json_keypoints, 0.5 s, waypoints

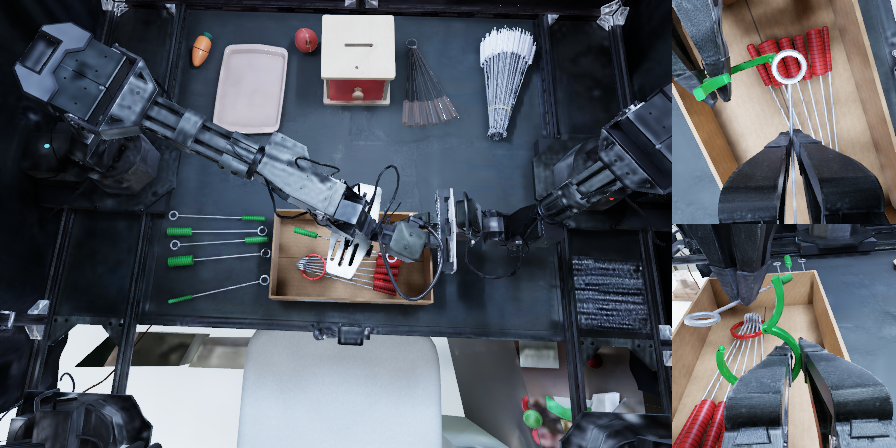R -134 -71 97, 1 100 -9, 100 -1 -2, 3. L -173 -19 121, -9 -28 -96, -95 30 1, 1. Camera -312 20 831, 25 2 -97, 4 -100 -1
{"right": {"points": [-135.3, -190.4, 107.4, -145.7, -70.7, 97.4, -123.0, -70.9, 96.9]}, "left": {"points": [-161.5, 14.2, 235.7, -182.9, -16.1, 121.1, -162.7, -22.5, 121.0]}}

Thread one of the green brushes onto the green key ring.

{"right": {"points": [-135.3, -190.3, 107.4, -144.4, -70.6, 97.5, -124.4, -70.8, 97.1]}, "left": {"points": [-157.1, 9.6, 229.4, -177.6, -22.2, 115.0, -158.3, -27.1, 114.7]}}
